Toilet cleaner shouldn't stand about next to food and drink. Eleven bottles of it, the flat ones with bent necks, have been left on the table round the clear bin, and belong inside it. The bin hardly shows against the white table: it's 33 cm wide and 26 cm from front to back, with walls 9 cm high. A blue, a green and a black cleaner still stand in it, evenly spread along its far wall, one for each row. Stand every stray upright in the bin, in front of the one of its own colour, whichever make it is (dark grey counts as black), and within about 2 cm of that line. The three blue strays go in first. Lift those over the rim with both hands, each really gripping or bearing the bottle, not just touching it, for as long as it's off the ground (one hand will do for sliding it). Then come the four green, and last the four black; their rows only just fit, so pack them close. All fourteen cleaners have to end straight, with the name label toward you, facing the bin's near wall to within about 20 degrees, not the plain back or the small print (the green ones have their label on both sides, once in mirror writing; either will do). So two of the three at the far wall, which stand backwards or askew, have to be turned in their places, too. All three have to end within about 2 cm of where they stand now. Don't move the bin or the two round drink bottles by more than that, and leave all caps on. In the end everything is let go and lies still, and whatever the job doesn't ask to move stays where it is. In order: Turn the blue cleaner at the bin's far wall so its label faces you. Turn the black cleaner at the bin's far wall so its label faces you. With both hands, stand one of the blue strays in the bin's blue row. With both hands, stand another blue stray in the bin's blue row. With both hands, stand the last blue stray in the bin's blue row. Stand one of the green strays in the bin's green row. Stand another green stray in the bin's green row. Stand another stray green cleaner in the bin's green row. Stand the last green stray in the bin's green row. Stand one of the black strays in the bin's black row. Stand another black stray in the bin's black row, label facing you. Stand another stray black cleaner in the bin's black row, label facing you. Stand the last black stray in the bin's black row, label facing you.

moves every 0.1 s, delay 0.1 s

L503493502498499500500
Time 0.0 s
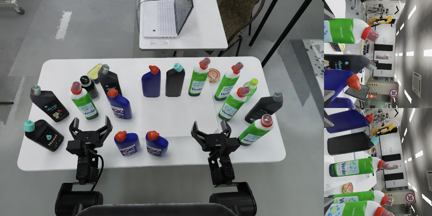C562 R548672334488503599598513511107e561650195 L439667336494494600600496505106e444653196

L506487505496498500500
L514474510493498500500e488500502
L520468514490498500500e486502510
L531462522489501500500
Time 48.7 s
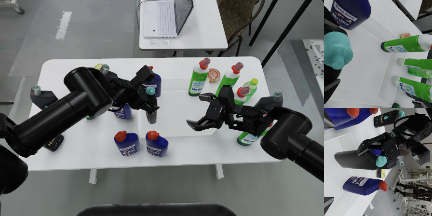C562 R527658335419542541545500589106e619607244 L497673352556577531548500412081e414614272

L508490501501483497490
L507490500501483497490
L506492499501487498490
L506493500501490498490
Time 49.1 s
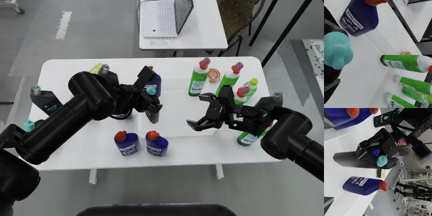C562 R527658335419542541545500589106e619607244 L497672352546577544568501427081e417621269

L506493501501489498490
L505493502500488498490
L508493504500485497490
L508494507501482497490
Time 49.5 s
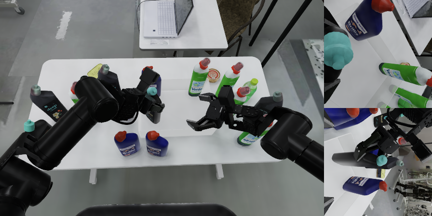C562 R527658335419542541545500589106e619607244 L498672352537577552580501441081e423627267

L510497509500481497490
L512499510500481498490
L514499515500481498490
L516500518500481497490e529498505
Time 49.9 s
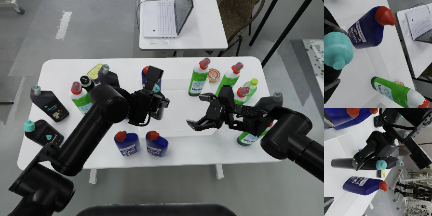C562 R527658335419542541545500589106e619607244 L500672356521576561594502465081e435633264

L514500519501484498490e521492509
L512498517501489499490
L511496514501492499490
L509495512501493499490
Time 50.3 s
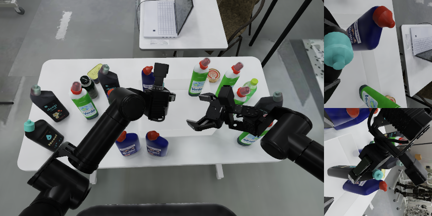C562 R527658335419542541545500589106e619607244 L504675362509576564599501485081e444632266

L505494509502495499490e500490509
L504494508502496499490e496489511
L502495510502497501490
L504495510501496500490
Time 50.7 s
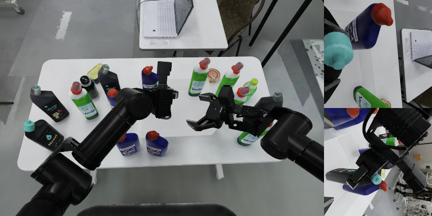C562 R527658335419542541545500589106e619607244 L506675364505576565600500492081e447629269

L507494509501496499490
L506494509501496499490e503488509
L503494508e499490509
L501493506
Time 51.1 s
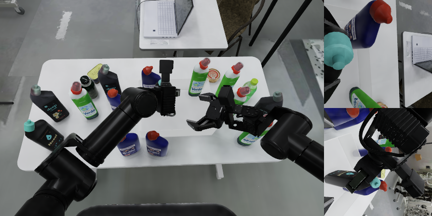C562 R527658335419542541545500589106e619607244 L507676366502577564600500498081e449627271

L500493504
L501494504
L501494504
L501494504
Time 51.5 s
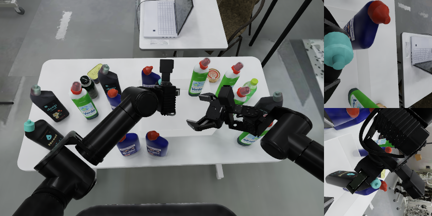C562 R527658335419542541545500589106e619607244 L507676367501576564600501498081e449626272

L501495502
L501496501
L501498501
hold
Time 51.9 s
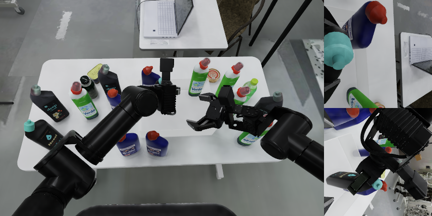C562 R527658335419542541545500589106e619607244 L507674368501576565600500498081e449626272

hold
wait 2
L500503500
L501506500
L501509499
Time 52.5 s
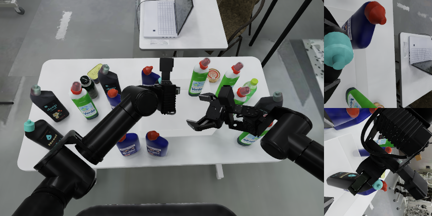C562 R527658335419542541545500589106e619607244 L507675368501576566600500498081e449625272

L501508498e495496503
L501508498e493495504
L498507500
L498506501
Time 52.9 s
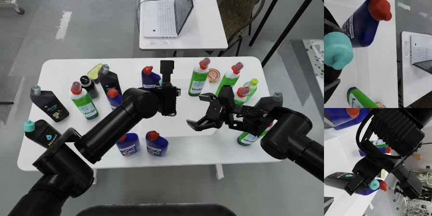C562 R527658335419542541545500589106e619607244 L508677368502576565600499498081e448625273

L499505499
L499502499
L500502499500500500526
L500502499500501500526
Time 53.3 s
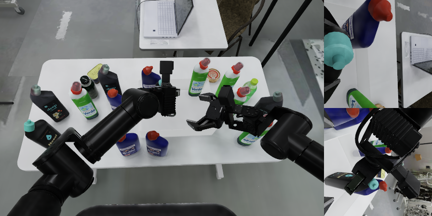C562 R527658335419542541545500589106e619607244 L508678368501575566600500498082e448624273

L500503498500501500524
L498504498499500501509
L499504498
L500504498
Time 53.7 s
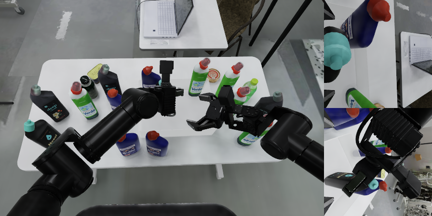C562 R527658335419542541545500589106e619607244 L508678368502575566600500498107e448624273

L500502498
L500502499
hold
hold
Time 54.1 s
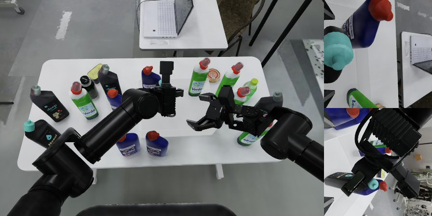C562 R527658335419542541545500589106e619607244 L507678368502576566600500498107e447625273

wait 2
L500490492
L500481483
R496502501500503499500 L500478483
R493503502500506498500 L499482485
R488504503499510499500 L494484489501501499500e480498502
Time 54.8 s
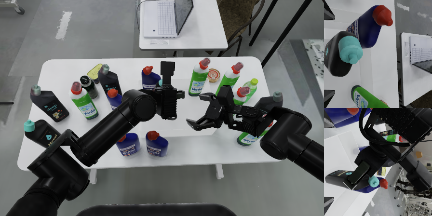C562 R527659336421543544548499587106e619608244 L508672362501576565600500498107e444626271

R487505505498513499500 L489486492501502499500e475495503
R486505506498514499500 L476484497503504501500
R487504508499515499500 L471481497504506500500
R489503504499509500500 L476487499503504500500
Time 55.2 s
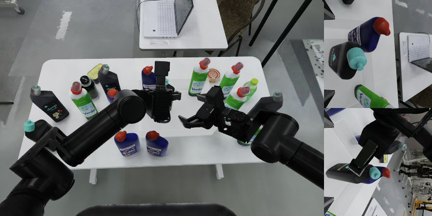C562 R524661340433546559566499575106e617610246 L502666358505574567600500493107e434626271

R490502503499508500500 L475488498503504500500
R494503508499511499500 L473485496503506499500
R491503507499511500500 L465483498504505500500
R492502507499511501500 L466483497504505500500
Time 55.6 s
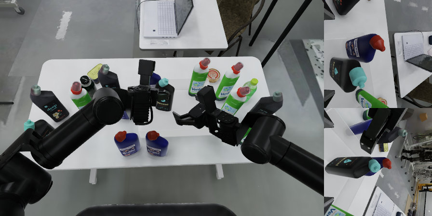C562 R521662343444547568577499564106e613614248 L492661357510572569599500485107e421624268

R492503507499512501500 L467483496503506499500
R492503507499511500500 L467483497503506499500
R492504508499511500500 L466483498504505499500
R494503510499513500500 L466483497504506499500
